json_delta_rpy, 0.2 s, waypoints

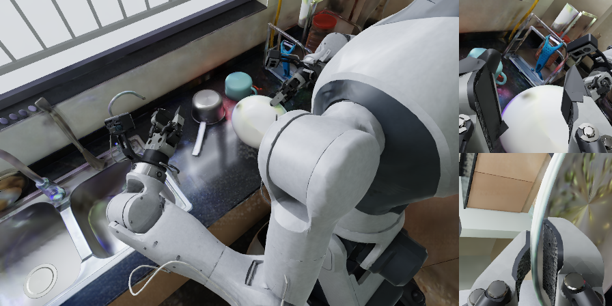R 285 -11 227, 0 95 -32, 40 -29 -87, 7. L 344 282 340, 59 -79 14, -69 -41 60, 37. Camera -65 440 813, 42 -34 -84, -63 -78 0

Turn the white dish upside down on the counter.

{"right": {"position": {"x": 14.7, "y": 7.6, "z": -13.6}, "rotation": {"roll": 5.3, "pitch": 7.3, "yaw": -5.2}, "grip": 0.00}, "left": {"position": {"x": -0.2, "y": -0.2, "z": 0.1}, "rotation": {"roll": -0.1, "pitch": 0.0, "yaw": 0.0}}}
